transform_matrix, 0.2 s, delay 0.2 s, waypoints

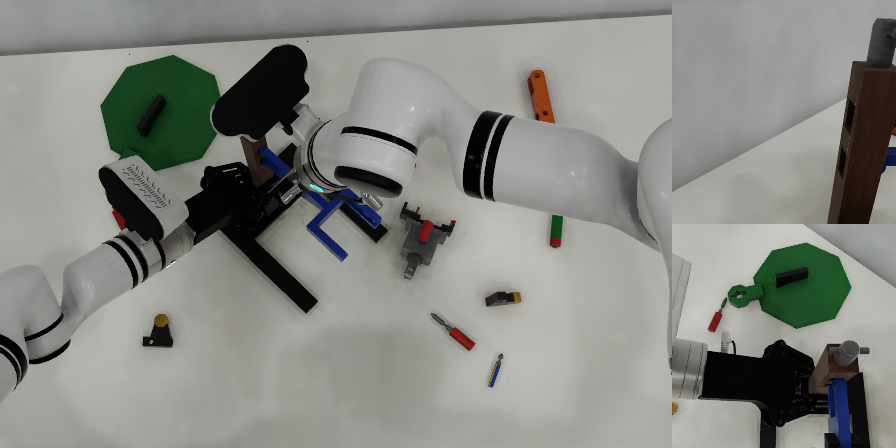R 427 14 181, 25 21 -94, 66 -76 1, 8. L 471 54 79, 57 -66 -49, -76 -65 0, 20. Camera 111 -3 1038, 29 -3 -96, -9 -100 0
right matrix: 0.711 0.655 0.254 0.427 0.620 -0.755 0.213 0.014 0.331 0.006 -0.943 0.181; gripper: 0.008
left matrix: 0.319 -0.761 0.566 0.471 -0.372 -0.649 -0.663 0.054 0.872 0.001 -0.490 0.079; gripper: 0.020

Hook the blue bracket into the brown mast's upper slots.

right matrix: 0.712 0.650 0.266 0.430 0.614 -0.759 0.215 0.019 0.341 0.011 -0.940 0.181; gripper: 0.000
left matrix: 0.321 -0.761 0.565 0.471 -0.375 -0.649 -0.662 0.054 0.870 0.001 -0.493 0.079; gripper: 0.000
